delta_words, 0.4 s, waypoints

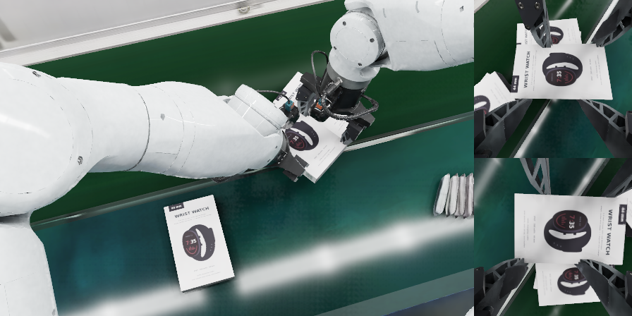R 174 708 396, -9 99 -11, -74 0 67, 79. L 76 710 337, 27 91 30, 74 0 -67, 78. Camera 787, 0 91 42, 100 0 0

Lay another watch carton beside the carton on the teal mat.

R left 50 down 7 near 111 tipnear 4 cw 17 tipleft 5 L left 43 down 2 near 66 tipnear 1 cw 18 tipleft 2 open 1
